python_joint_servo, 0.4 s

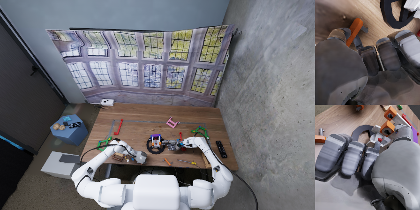R joints -32 -52 -34 -100 99 -61 -9, 452 -51 114, -12 99 0, 1 0 100, 43, tips -57 -142 233, -53 -194 234, -23 -147 130, -4 -151 127, 16 -156 123. L joints 38 63 39 -115 114 -59 40, 335 133 20, 47 -12 -87, -22 -98 1, 7, tips -63 158 219, -63 173 220, -30 149 127, -9 149 125, 11 154 120. Camera -87 5 1293, 65 0 -76, 2 -100 1
right.servo_j([-0.561, -0.912, -0.586, -1.752, 1.721, -1.071, -0.163])
right.gripper.move(0.043)
right.move_thumb(-0.057, -0.142, 0.233)
right.move_index(-0.053, -0.194, 0.234)
right.move_middle(-0.023, -0.147, 0.130)
right.move_ring(-0.004, -0.151, 0.127)
right.move_little(0.016, -0.156, 0.123)
left.servo_j([0.655, 1.093, 0.681, -2.010, 1.991, -1.030, 0.700])
left.gripper.move(0.007)
left.move_thumb(-0.063, 0.158, 0.219)
left.move_index(-0.063, 0.173, 0.220)
left.move_middle(-0.030, 0.149, 0.127)
left.move_ring(-0.009, 0.149, 0.125)
left.move_little(0.011, 0.154, 0.120)

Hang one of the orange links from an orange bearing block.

right.gripper.move(0.046)
right.move_index(-0.052, -0.193, 0.233)
left.servo_j([0.632, 1.137, 0.623, -2.077, 1.878, -1.090, 0.645])
left.gripper.move(0.000)
left.move_thumb(-0.063, 0.157, 0.220)
